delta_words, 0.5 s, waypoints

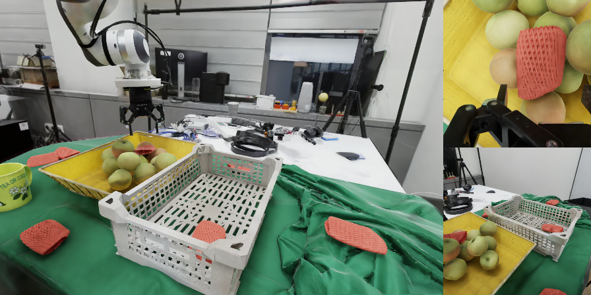R -260 230 734, 15 94 -31, -96 7 -26, 83. Camera 357, 2 34 94, 100 -5 0

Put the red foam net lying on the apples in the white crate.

R right 3 down 34 near 6 tipaway 1 cw 1 open 1
